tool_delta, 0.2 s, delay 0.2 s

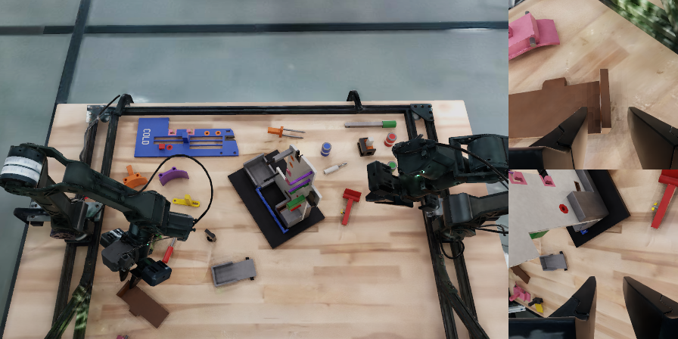R 246 822 321, -58 82 2, 82 58 -3, 19. L -310 1002 186, -33 69 -64, -79 16 59, 28. Camera 1041, -1 90 43, 100 1 0

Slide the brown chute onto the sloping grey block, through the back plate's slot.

R500500500500500500501 L501500507500500500472
